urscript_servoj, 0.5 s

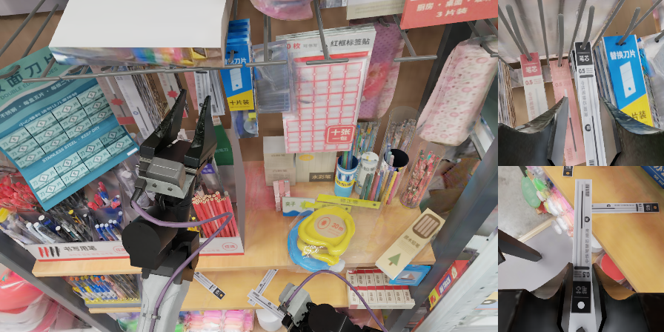R joints 65 53 25 -1 7 2, 144 33 127, 48 73 -49, 85 -53 3, 21. L joints -7 65 83 37 9 5, 292 168 679, 55 -23 80, -14 -97 -18, 34. Camera -128 10 1065, 61 13 -78, 8 -99 -10
servoj([1.1353, 0.9309, 0.4278, -0.0189, 0.1257, 0.0349]) # right
rq_move(195) # right
servoj([-0.1252, 1.1412, 1.4457, 0.6497, 0.1584, 0.0923]) # left
rq_move(156) # left

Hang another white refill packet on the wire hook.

servoj([1.1261, 0.8289, 0.9476, -0.7158, -0.0786, -0.2780]) # right
rq_move(224) # right
servoj([-0.1106, 0.9490, 1.3313, 0.4746, 0.2489, 0.1082]) # left
rq_move(151) # left
